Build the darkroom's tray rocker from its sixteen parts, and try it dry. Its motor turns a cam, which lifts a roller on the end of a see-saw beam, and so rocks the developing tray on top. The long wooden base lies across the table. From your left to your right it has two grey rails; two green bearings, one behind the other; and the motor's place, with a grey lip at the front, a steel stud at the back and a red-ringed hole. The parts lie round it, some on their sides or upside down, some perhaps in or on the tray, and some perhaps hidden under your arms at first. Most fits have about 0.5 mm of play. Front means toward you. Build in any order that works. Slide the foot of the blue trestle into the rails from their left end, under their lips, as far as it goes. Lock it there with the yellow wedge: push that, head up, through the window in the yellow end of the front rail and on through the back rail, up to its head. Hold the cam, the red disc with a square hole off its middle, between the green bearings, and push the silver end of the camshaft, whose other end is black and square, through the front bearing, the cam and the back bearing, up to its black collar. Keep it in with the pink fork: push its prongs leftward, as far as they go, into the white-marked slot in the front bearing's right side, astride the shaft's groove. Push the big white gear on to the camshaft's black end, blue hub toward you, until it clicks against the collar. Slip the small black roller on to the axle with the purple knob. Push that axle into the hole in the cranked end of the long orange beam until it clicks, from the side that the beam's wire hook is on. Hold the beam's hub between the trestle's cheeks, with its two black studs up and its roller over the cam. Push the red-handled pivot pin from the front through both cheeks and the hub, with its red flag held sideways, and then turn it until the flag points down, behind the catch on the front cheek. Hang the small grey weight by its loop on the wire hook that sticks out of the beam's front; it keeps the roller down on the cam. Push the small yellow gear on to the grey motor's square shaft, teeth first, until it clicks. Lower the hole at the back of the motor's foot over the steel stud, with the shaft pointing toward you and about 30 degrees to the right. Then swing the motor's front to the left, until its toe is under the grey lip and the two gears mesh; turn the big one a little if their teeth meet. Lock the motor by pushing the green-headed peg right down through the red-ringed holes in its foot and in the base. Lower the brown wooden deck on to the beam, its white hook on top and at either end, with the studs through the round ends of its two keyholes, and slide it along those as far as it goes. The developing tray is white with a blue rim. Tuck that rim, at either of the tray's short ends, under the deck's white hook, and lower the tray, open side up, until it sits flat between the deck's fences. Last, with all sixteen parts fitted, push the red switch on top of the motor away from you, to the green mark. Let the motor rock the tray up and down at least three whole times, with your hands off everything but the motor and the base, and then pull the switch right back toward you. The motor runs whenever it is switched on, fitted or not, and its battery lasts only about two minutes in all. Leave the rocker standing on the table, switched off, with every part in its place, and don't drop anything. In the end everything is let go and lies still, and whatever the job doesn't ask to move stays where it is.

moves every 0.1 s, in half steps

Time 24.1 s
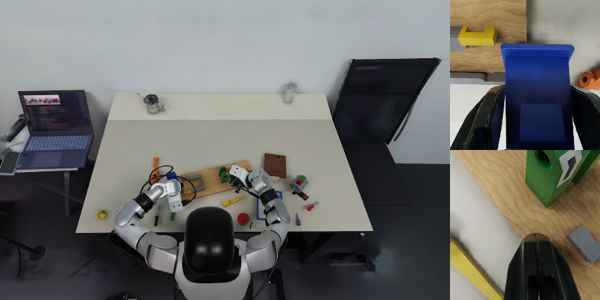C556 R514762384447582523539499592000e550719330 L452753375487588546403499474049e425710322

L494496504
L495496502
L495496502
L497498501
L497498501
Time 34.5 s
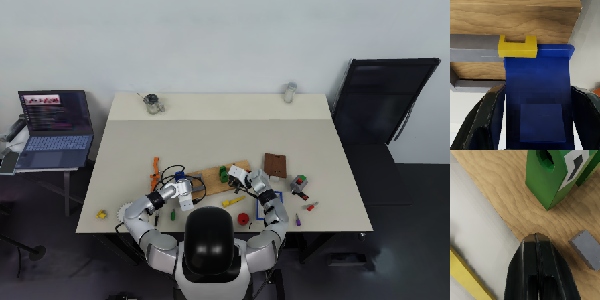C556 R513764384447581523538499592000e549719330 L460756378483587547404497471049e431712328

R510522487493504497500 L521498503502512496490
R510524487493504497500 L518498504499508502490
R511526485491504496500 L516498503499502506490
R511524485491504496500 L511498500
R511526485491504496500 L504500500
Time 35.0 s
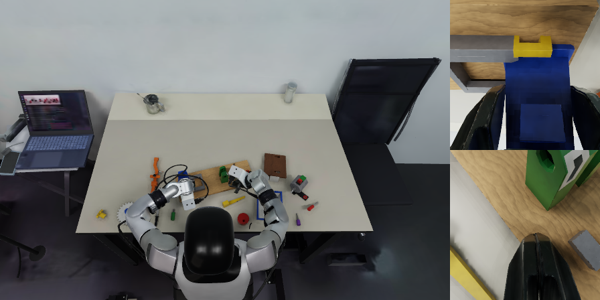C556 R513764384447581523538499592000e549719330 L462756379484587548404497473049e433712330

R510524487493504497500 L504500500
R512524488493504497500 L504498500e498492504
R510524487493504497500 L504498500e499492502
R511524485491504496500
R511524485491504496500
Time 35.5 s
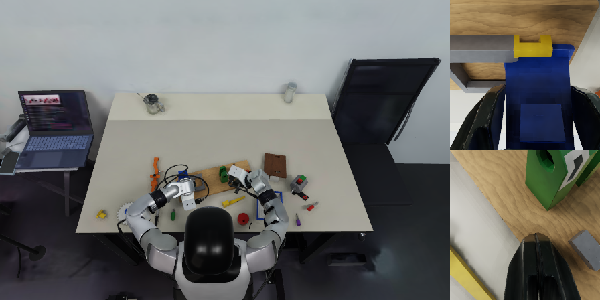C556 R513764384447581523538499592000e549719330 L462756379483586548404496473049e433711330

R511526485491504496500
R510524487493504497500
R510524487493504497500
R510524487493504497500
R511526485491504496500
R511526485491504496500
R511524485491504496500 L500500500502502496490
R510524487493504497500 L498500499501502494490
R510524487493504497500 L497500501501502492490
R510524487493504497500 L498500499501500492490
R511526485491504496500
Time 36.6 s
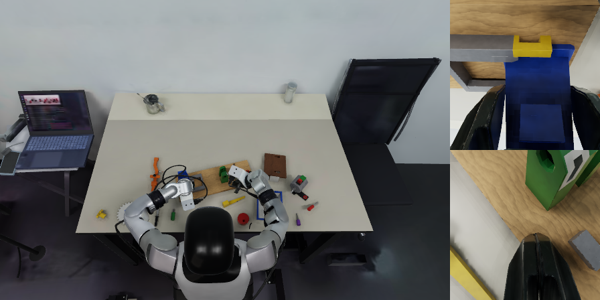C556 R513764384447581523538499592000e549719330 L462756379487586549403500474049e432711329

R511526485491504496500
R511526485491504496500
R510524487493504497500
R510524487493504497500 L500500500
R510524487493504497500 L502500501
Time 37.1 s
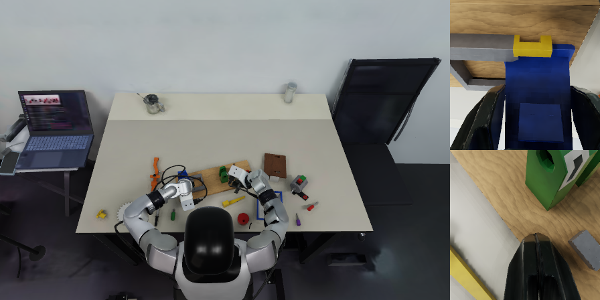C556 R513764384447581523538499592000e549719330 L462756379488586549403501474049e431711329

R510524487491504496500 L502500501
R510524487491504496500 L504500502
R511524485494504495500 L505500502
R510524487494504495500 L505500502
R510524487493504497500 L511500505
R510524487491504496500 L515500505
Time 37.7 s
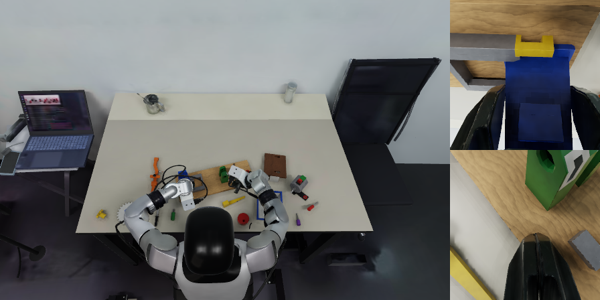C556 R513764384447581524538498592000e549719330 L463756379487586549404501473049e432711329

R510524487493504497500 L517500506
R510524487493504497500 L519500506
R510522487493504497500 L519502506
R511526485491504496500 L521502507
R511526485491504496500 L521500507e512490512
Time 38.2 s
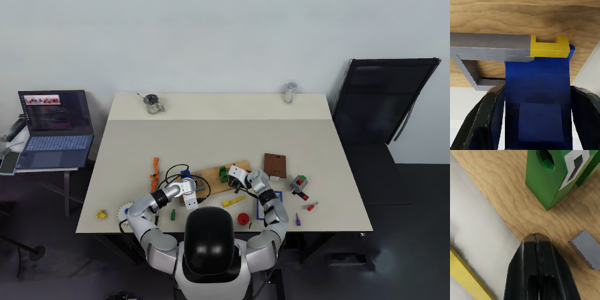C556 R513764384447581524538498592000e549719330 L466756380487586549404501473049e434712331

R511526485491504496500 L521500507e512490512
R510524487493504497500 L519500506
R510524487493504497500 L517502506
R510524487493504497500 L517502506
R511526485491504496500 L519502506
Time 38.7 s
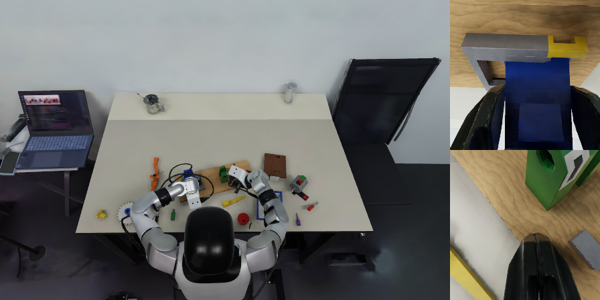C556 R513764384447581524538498592000e549719330 L469756381487586549404501473049e436711332

R511524485491504496500 L519502506
R511524485491504496500 L519502506
R510524487493504497500 L519502506
R510524487491504496500 L519502506
R510524487491504496500 L520500505501504498490
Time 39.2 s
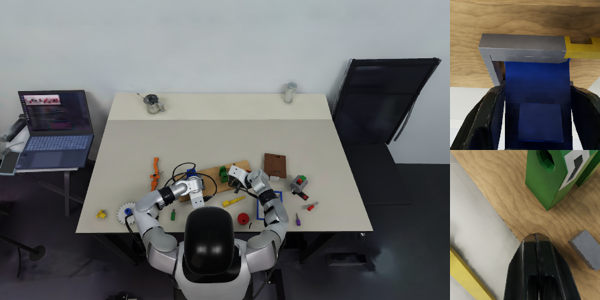C556 R513764384447581523538499592000e549719330 L471756382487587548404501473049e439711334

R511524485491504496500 L523498504502506496490
R510524487493504497500 L523498502502506496490
R510524487493504497500 L521498503502506496490e506490507
R512524488493504497500 L519498502502506496490e504490506
R510524487493504497500 L517498501502506496490
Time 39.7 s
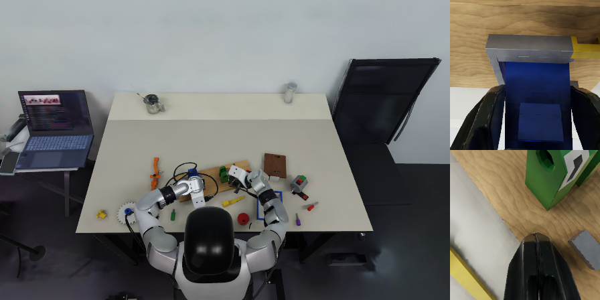C556 R513764384447581523538499592000e549719330 L472756382488586549404501474049e439710335

R511524485493504497500 L515498500
R511524485491504496500 L510500502501504498490
R511526485491504496500 L506500501501502498490
R511526485491504496500 L506500501
R510524487493504497500 L506500501
R510524487493504497500 L506500501
R510524487493504497500 L506500501
R510524487491504496500 L506500501
R511524485491504496500 L506500501
R511524485491504496500 L506500501
R510524487493504497500 L504500500
R510524487493504497500 L504500502
R510524487493504497500 L504500502
R511526485491504496500
R511526485491504496500
R511524485491504496500
R510524487493504497500
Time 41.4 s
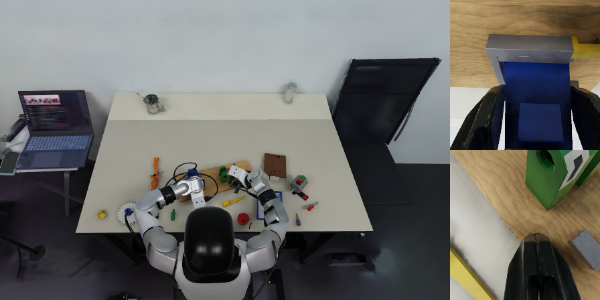C556 R513764384447581523538499592000e549719330 L473756382488586549403501474049e439710335

R510524487493504497500 L502500501500500500516
R510524487493504497500 L502500501500500500516
R511524485491504496500 L500500500500500500513
R511526485491504496500 L490502498
R511526485491504496500 L490502498
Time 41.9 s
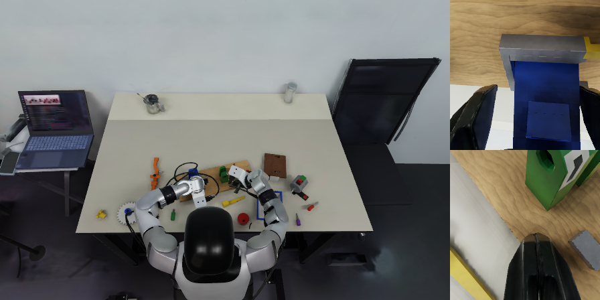C556 R513764384447581523538499592000e549719330 L475756382491586550403504476063e440710335

R510524487493504497500 L490502498
R510524487493504497500 L492502499
R510524487493504497500 L496484489
R511526485491504496500 L500466480
R511526485491504496500 L503454473
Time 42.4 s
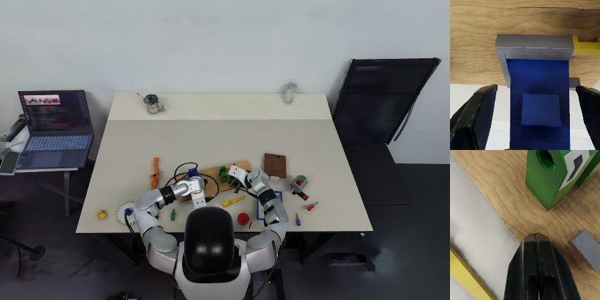C556 R513764384447581523538499592000e549719330 L474754381489586549403502476063e439709335

R511526485491504496500 L505448474
R510524487493504497500 L506466483
R510524487493504497500 L501482492e497482503
R510524487493504497500 L498494499e499486502
R511524485491504496500
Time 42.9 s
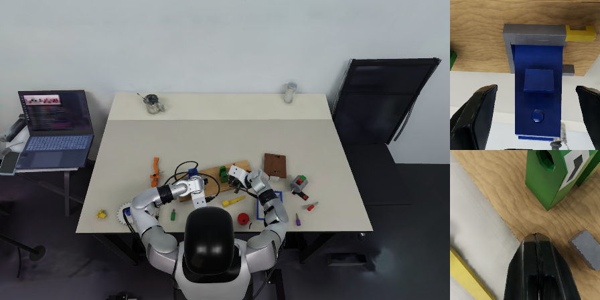C556 R513764384447581523538499592000e549719330 L475747377490586550403503476063e437706335

R511524485491504496500 L498504499
R511526485491504496500
R510524487493504497500
R510524487493504497500
R510524487493504497500
R511526485491504496500
R511526485491504496500
R511526485491504496500
R510524487493504497500
R506516492495502498500 L513500475497516503500
R502508496498502499500 L527502449494532504500
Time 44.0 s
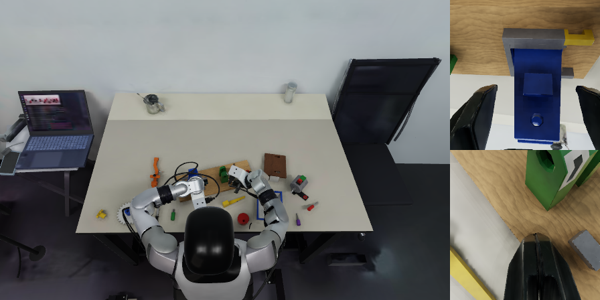C556 R513764384447581523538499592000e549719330 L475748377490586549403503476063e437706334

R503506497 L539504434493544506476
R503504499498500499500 L539506432490548507476
R503498497 L539508438490548507486e500478504
R503494497 L536508444490548507500e503474508
R503480497 L536510450490546507500
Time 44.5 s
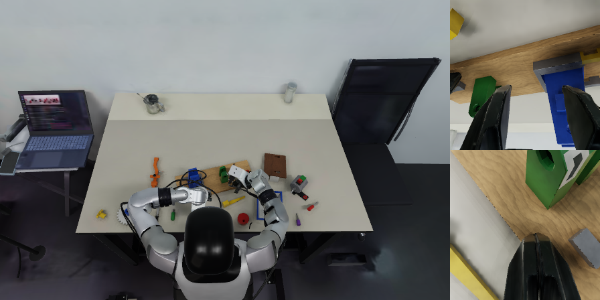C556 R513763384447582523539499592000e550719330 L483747364504588546401498512040e436702335

R503466499 L536516450488548508500
R524456500508514506540 L536512459489548506500
R547450499514528513540 L539510463489548506500
R558444498519536517540 L536510470489546506500
R562440499520538520540 L535510476489546506500
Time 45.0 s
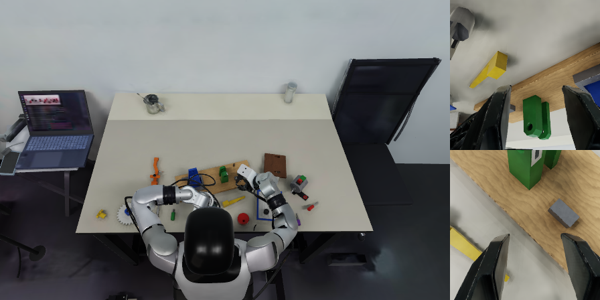C556 R521757383449579534550496586042e556719325 L491749357514591538410496543040e439700337

R561440501520538520537 L532510484490546508500
R566436504522538519523 L532510488490548508500
R567438502522538519508 L530510496490548507500
R570438501523540517500 L525510503492546507500
R572438502523540517500 L525510509491546509500
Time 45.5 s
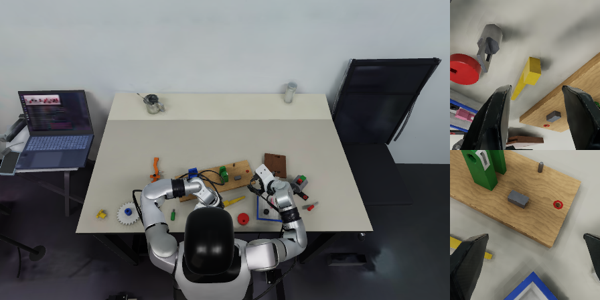C556 R536745382453565561576493565078e563722312 L500750355523595523433498574040e448697340

R574438501521540516500 L524510515491546509500
R575442499521540516500 L525526527492542507500
R574444496520538518500 L529544533495538506500
R552460497515526511500 L515536529499522506500
R546466496511524509500 L501518518502510505500
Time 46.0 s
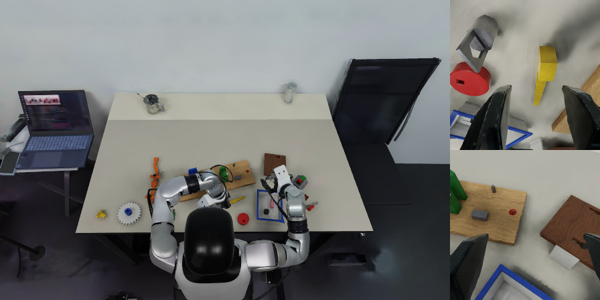C556 R550734382466551579590495543078e564725305 L506755359525596512455500589040e459699342

R544470496509522509500 L492506507
R547472493508524510500 L497504501
R533482495506516507500 L496504500
R527486494506514505500 L496504500
R525488494505512504500 L498504499
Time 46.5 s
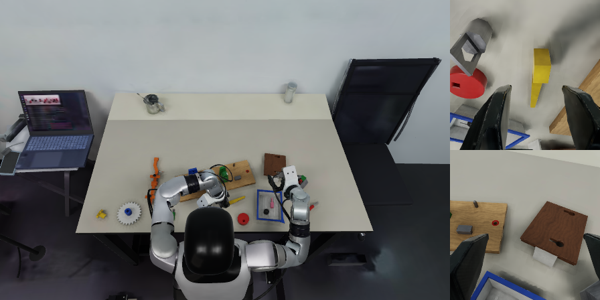C556 R557729382474544586595498530078e564726304 L505756360524596513456499590040e459699342

R525488494505512504500
R522490495503510503500
R520492496503508503500
R518494495503508503500
R518494495503508503500 Le502490501
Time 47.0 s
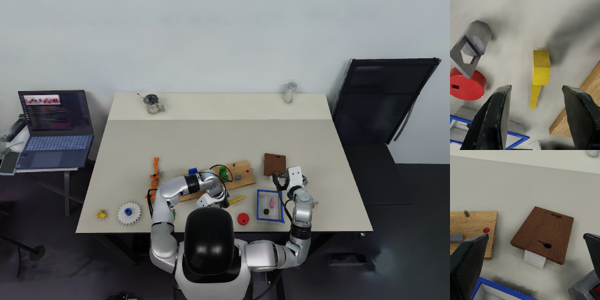C556 R562726381479540589597499523078e563727304 L505756360523596513456499590040e459699342

R516496494503508503500 Le502490501
R511498496501506503500
R506502496
R503504497
hold
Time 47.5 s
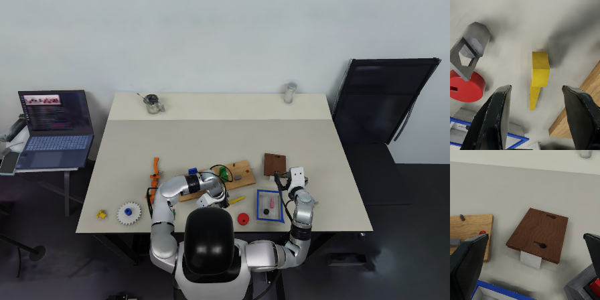C556 R563726381482539590598500520078e563727304 L505756360523596513456499590040e459698342

hold
hold
hold
hold
hold
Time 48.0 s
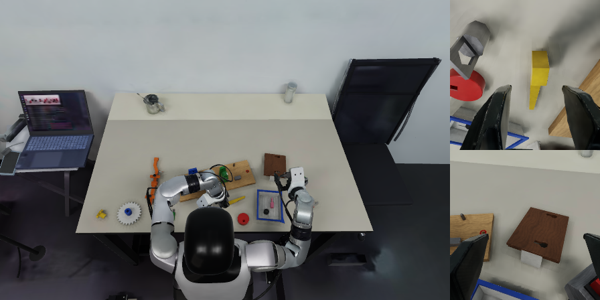C556 R563726381482539590598501520078e563727303 L505756360523596513456499590040e459698342

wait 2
L502516505
L503530508501500503500
L503534512
L502532510
L500528509
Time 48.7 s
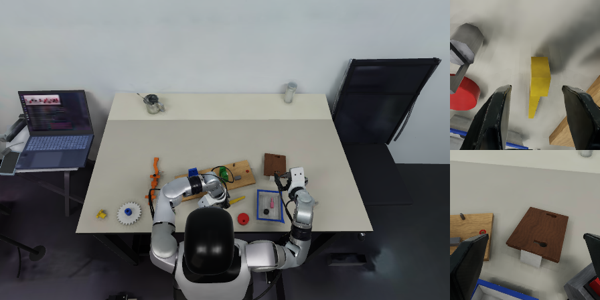C556 R563726381482539590598501520078e563727303 L506761361523597512456499590040e461700342

L502526505
L502522505503500503500
L501516503
L501516503
L502518501
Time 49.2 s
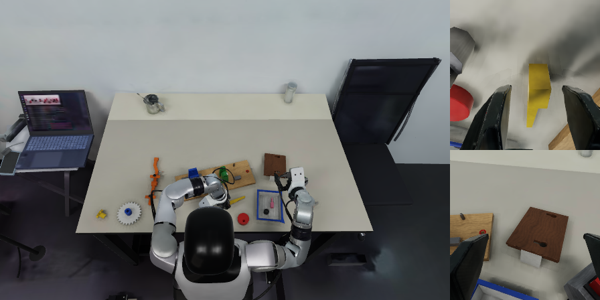C556 R563726381482539590598501520078e563727303 L507764362522597513455498589040e463702342

L504520502
L502516501
L500510500
L500506500
L501506498500502500460
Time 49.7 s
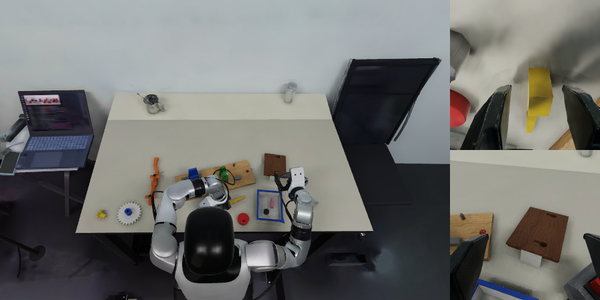C556 R563726381482539590598501520078e563727303 L507766362522597513455498589033e463703342

L501506498500502500460
L500504500502502501474
L498504499501500503485
L498504499500500500485
L498504499499500502485
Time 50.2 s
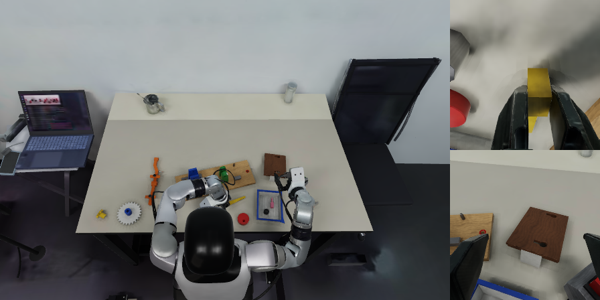C556 R563726381482539590598501520078e563727303 L507766362522597513456498590015e464703342

L499504497
L496504498
L497502497
L497504497
L496504498
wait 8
L485470493500488500490
L474438488500478500490
